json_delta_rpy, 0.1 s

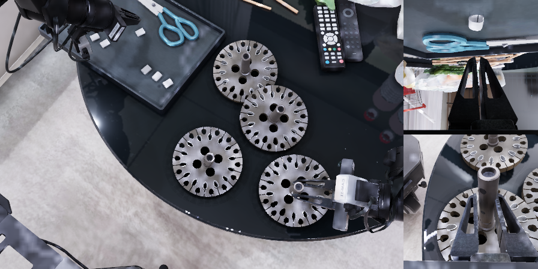R 374 -72 81, -33 87 -37, 90 41 17, 17. L 495 400 58, 65 -26 -72, 38 92 0, 4. Camera 142 -25 777, 29 21 -93, 58 -82 0

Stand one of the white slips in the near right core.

{"right": {"grip": 0.07}, "left": {"rotation": {"roll": 0.0, "pitch": 0.1, "yaw": -0.3}, "grip": 0.19}}
